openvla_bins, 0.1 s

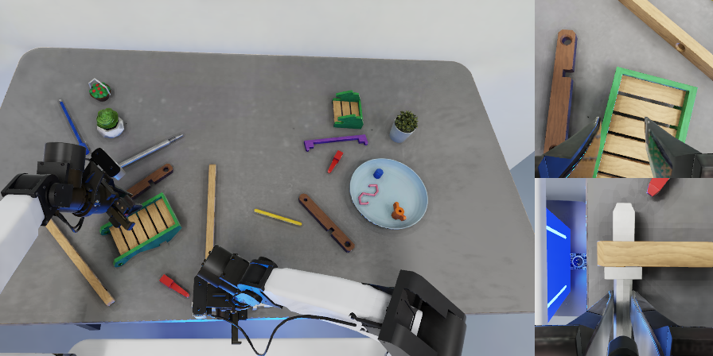R -87 265 793, -32 47 82, -4 -88 48, 13. L -281 50 781, 35 12 93, 72 60 -35, 34. Camera 842, 8 -48 -88

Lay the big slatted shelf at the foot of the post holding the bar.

128 128 128 128 128 128 0 125 128 129 131 132 132 101
